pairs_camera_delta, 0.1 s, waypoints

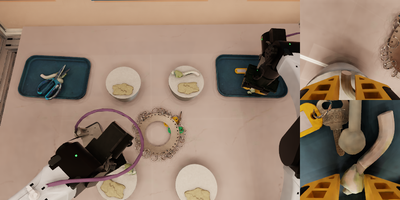R 355 -42 828, 4 32 95, 92 37 -16, 25. L -114 163 670, 3 15 99, 88 -47 5, 13. Camera 773, -1 -37 -93

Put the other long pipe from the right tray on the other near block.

R: position x=+0 y=-3 z=-9 rotation rx=+0.6 ry=-0.2 rz=+0.4 grip=-15 | L: position x=-13 y=+2 z=-10 rotation rx=+1.3 ry=-2.7 rz=-1.1 grip=-13
